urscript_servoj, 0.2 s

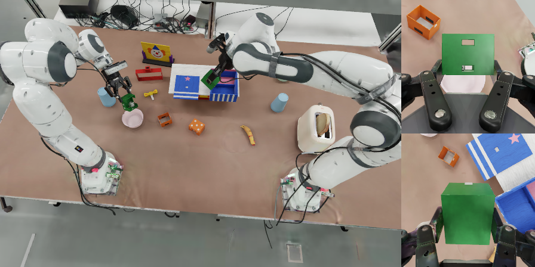R joints 43 -5 6 -119 24 132 -23, 351 -21 361, -2 43 -90, 87 -44 -23, 54. L joints -32 9 34 -133 -32 95 135, 323 424 171, -59 -49 -64, -79 50 34, 60. Camera -292 -4 1190, 40 2 -92, 8 -100 2
servoj([0.7539, -0.0870, 0.1007, -2.0798, 0.4192, 2.3063, -0.4017]) # right
rq_move(92) # right
servoj([-0.5592, 0.1526, 0.5907, -2.3258, -0.5562, 1.6628, 2.3576]) # left
rq_move(74) # left

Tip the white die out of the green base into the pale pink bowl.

rq_move(213) # right
servoj([-0.5557, 0.1014, 0.6107, -2.3622, -0.4796, 1.7422, 2.3201]) # left
rq_move(195) # left
